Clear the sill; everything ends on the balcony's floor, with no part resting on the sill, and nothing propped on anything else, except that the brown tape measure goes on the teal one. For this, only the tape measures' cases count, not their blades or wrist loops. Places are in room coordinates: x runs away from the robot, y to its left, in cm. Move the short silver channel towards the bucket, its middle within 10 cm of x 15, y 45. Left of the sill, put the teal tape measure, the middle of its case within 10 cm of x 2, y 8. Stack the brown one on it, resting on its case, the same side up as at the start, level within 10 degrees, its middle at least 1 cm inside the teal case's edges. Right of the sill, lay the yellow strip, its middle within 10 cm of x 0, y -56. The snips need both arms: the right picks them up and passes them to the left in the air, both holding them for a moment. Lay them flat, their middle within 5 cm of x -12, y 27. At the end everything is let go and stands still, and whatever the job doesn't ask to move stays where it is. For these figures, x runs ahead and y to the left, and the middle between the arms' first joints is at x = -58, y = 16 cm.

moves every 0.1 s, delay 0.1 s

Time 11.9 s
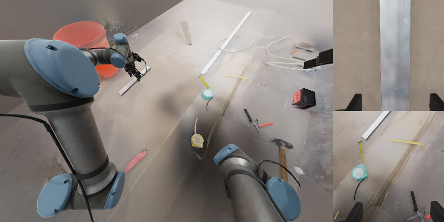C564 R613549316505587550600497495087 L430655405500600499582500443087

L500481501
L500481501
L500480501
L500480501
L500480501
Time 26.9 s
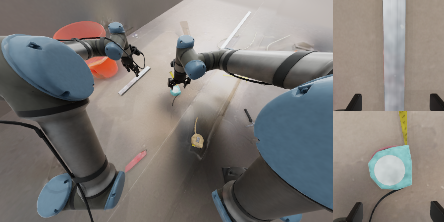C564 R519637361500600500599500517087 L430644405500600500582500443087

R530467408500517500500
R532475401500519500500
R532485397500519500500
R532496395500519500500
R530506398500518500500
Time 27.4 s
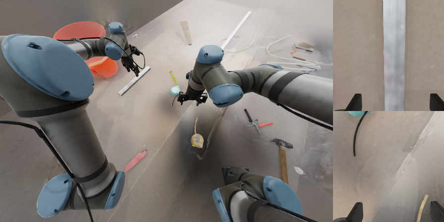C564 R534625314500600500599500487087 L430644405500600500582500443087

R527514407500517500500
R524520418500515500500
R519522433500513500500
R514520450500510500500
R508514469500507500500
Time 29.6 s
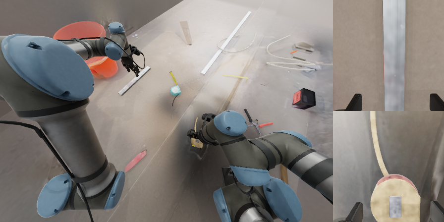C564 R543643276500600500593500464087 L430644405500600500582500443087

R500506499
R500505500
R500505500
R500505500
R500505499
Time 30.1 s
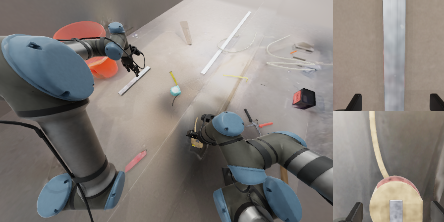C564 R543645276500600500593500464087 L430644405500600500582500443087

R500504499
R500503500
R500503500
R500503500
R500503499
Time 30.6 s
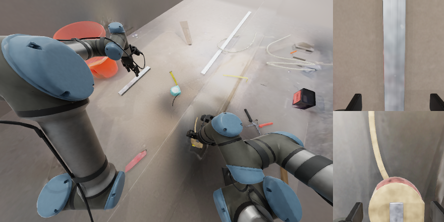C564 R543647276500600500593500464087 L430644405500600500582500443087

R500503500
R500504500
R500504500
R501503499
R501503499
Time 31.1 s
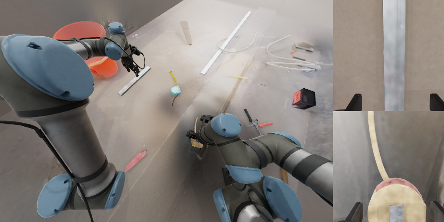C564 R543648276500600500593500464087 L430644405500600500582500443087

R500503500
R500502500
hold
hold
hold
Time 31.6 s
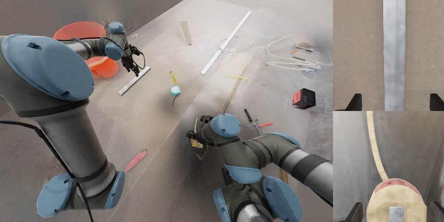C564 R543649276500600500593500464087 L430644405500600500582500443087

hold
R500500500499500500460
R500500500499499500460
R500500500500500500460
R500500500500500500460
R500497500500500500460
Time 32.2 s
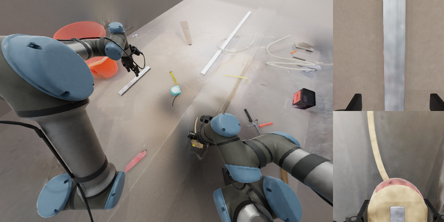C564 R543649275500600499594500465068 L430644405500600500582500443087

R500498501500500500460
R500491500500500500460
R500487501
R499482501
R500482501
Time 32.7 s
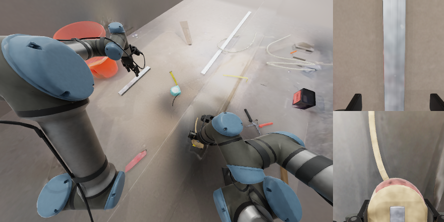C564 R543646275500600499594500465068 L430644405500600500582500443087

R500483501
R500483501
R499486501
R499491501
R500497501
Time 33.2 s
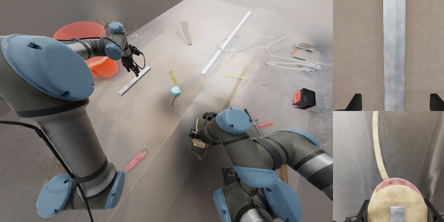C564 R543639275500600499594500465068 L430644405500600500582500443087

hold
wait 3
R498497505
R495492517
R490485535
R485479553
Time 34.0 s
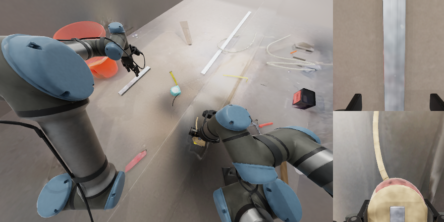C564 R542636281500600500594500465068 L430644405500600500582500443087

R480477570
R476479584
R472485595
R470493601
R469502603
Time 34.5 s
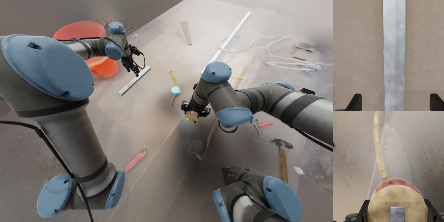C564 R532628314500600500594500465068 L430644405500600500582500443087

R470511602
R471520597
R474526589
R477530576
R481529562
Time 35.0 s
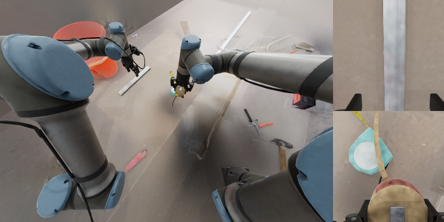C564 R519634358500600500594500465068 L430644405500600500582500443087

R486525546
R491517528
R496509512
R499504502
hold
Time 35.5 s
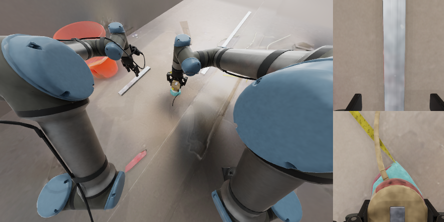C564 R515642374500600500594500465068 L430644405500600500582500443087

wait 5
R500502500
R500504500
R500506500
R500506500
R500505500
R500504500
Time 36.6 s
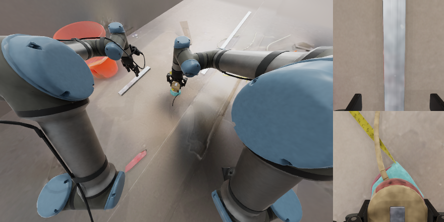C564 R515644373500600499594500465068 L430644405500600500582500443087

R500504500
R500504500
R500503500
R500503500
R500503500
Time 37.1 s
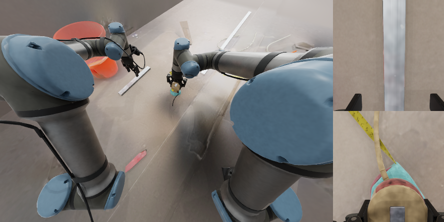C564 R515646373500600499594500465068 L430644405500600500582500443087

R500503500
R500502500
R500503500
R500503500
R500503500
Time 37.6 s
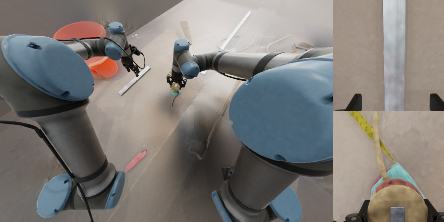C564 R515647374500600499594500465068 L430644405500600500582500443087

R500502500
R500503500
R500502500
hold
hold
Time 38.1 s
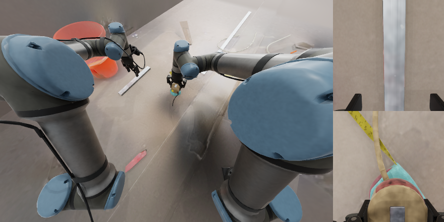C564 R515648374500600499594500465068 L430644405500600500582500443087

hold
hold
R500500500500500500519
R500500500500500500519
R500499500500500500519
R500498500500500500515
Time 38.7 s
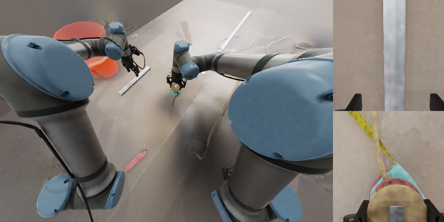C564 R515648374500600499594500465085 L430644405500600500582500443087

R500492500
R500486500
R500481501
R500481501
R500481501
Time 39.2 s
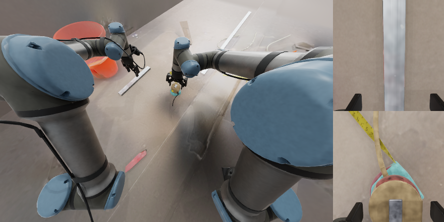C564 R515644373500600499594500465087 L430644405500600500582500443087

R500481501
R500481500
R500481501
R500487501
R500493501
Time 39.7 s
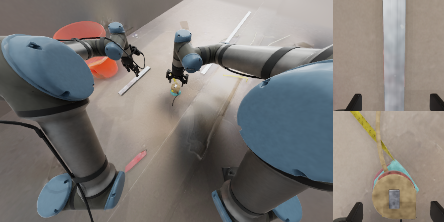C564 R515637373500600499594500465087 L430644405500600500582500443087

R500498500
R500498500
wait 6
R508500506501503500500
R532500522501512500500
R568500543500525500500
R606500560500537500500
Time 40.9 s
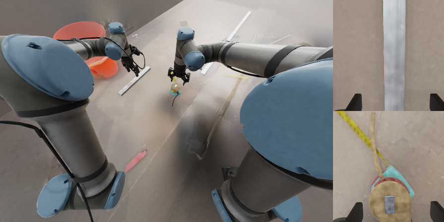C564 R521635378500600500590500457087 L430644405500600500582500443087

R636502565499545500500
R597502543500531500500
R610502537500534500500
R630502531500540500500
R618502528500536500500
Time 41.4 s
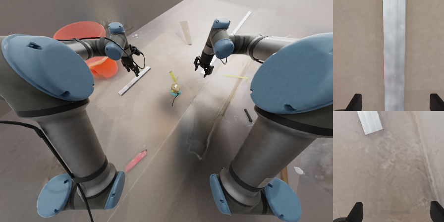C564 R570635399500600500553500415087 L430644405500600500582500443087

R616503516499534500500
R620503507499535500500
R610503506500532500500
R591503498500526500500
R577503494500522500500
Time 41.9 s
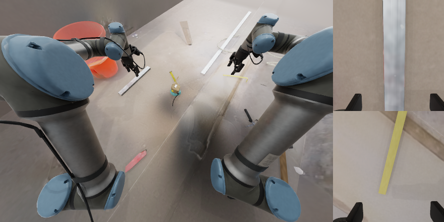C564 R622636406500600500502500400087 L430644405500600500582500443087

R580502493500522500500
R535503495500510500500
R508502499
hold
hold
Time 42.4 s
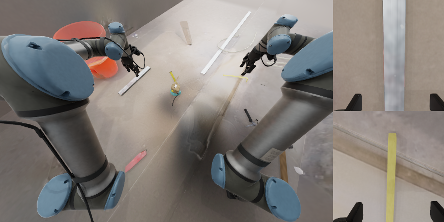C564 R643636404500600500481500402087 L430644405500600500582500443087

hold
hold
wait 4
R502505502500501500460
R503510503500502500460
R503513503500503500460
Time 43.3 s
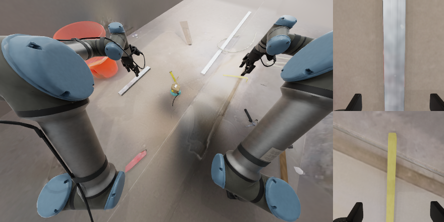C564 R643637404500600500481500402079 L430644405500600500582500443087

R503512502500503500470
R503511502500503500486
R502509501499502500495
R501508500
R501507500
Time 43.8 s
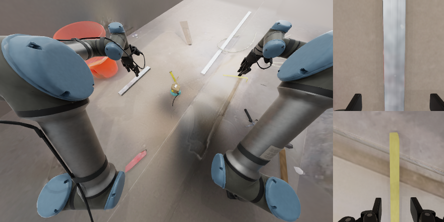C564 R644642406500600500477500403042 L430644405500600500582500443087

R500508500
R500508499
R499507499
R500507499
R500506499
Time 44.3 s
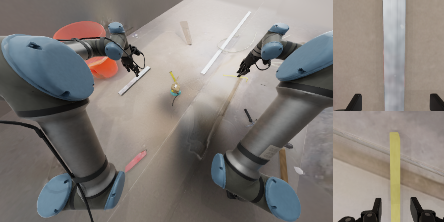C564 R644645406500600500477500403042 L430644405500600500582500443087

R500506499
R500505499
R500505499
R500504499
R500504499
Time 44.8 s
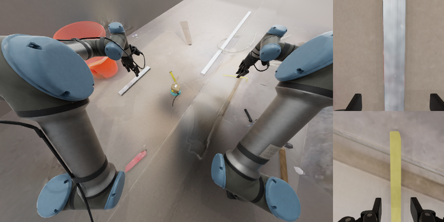C564 R644647406500600500477500403042 L430644405500600500582500443087

R500504499
R500504499
R500504499
R500504500
R500504499
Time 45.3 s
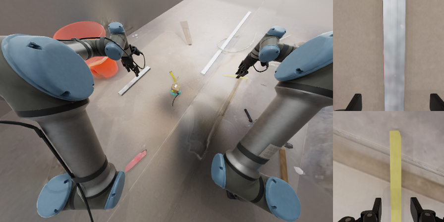C564 R644648406500600500477500403042 L430644405500600500582500443087

R500503499
R500503499
R500503500
R500504500
R500503499
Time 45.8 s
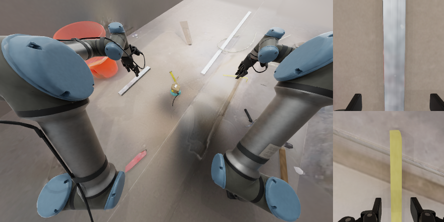C564 R644650406500600500477500403042 L430644405500600500582500443087

hold
hold
hold
hold
R500499500500500500460
R500499500500500500460
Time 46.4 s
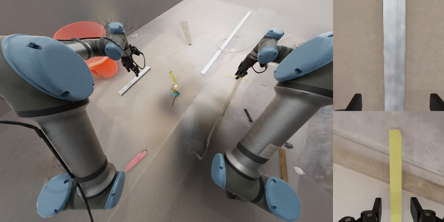C564 R644650406500600500477500403042 L430644405500600500582500443087

R500499500500500500460
R500499500500500500473
R500498500500500500486
R500498500500500500486
R500492500501500500486
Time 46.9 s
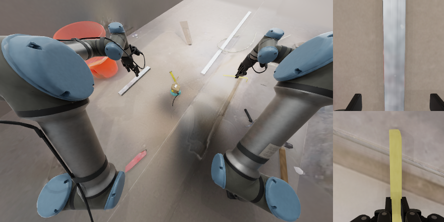C564 R644650405500600499477499403014 L430644405500600500582500443087

R500487501
R500483500
R500484500
R500483500
R501489501
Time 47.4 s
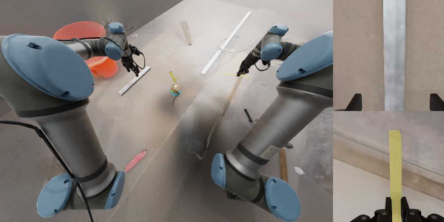C564 R644645405500600500477500403014 L430644405500600500582500443087

R500495500
hold
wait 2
R510501492
R535503472500500497490
R565504443499500494490
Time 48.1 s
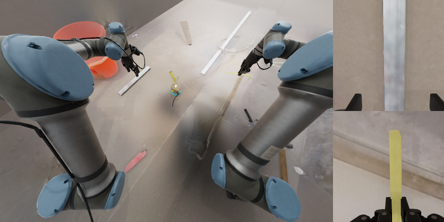C564 R646643404500600500477500403014 L430644405500600500582500443087

R583505418498500491490
R581505406497500491490
R566505411497500492490
R542503436498500494490
R519501470499500497490
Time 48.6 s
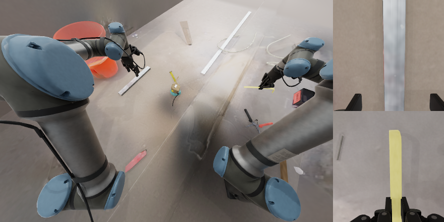C564 R678645369512599497477500403014 L430644405500600500582500443087

R504500493
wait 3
R500504500
R500507500
R500509500
R500509499
